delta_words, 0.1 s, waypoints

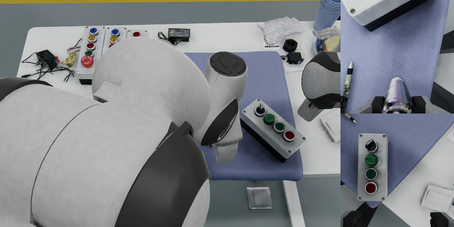R 365 679 438, 0 100 0, 76 0 65, 77. L 108 768 404, 0 100 1, 20 1 -98, 30. Camera 901, 0 86 52, 100 0 0

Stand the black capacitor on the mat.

R right 0 tipaway 0 open 1 L right 10 down 31 away 3 tipnear 1 close 30
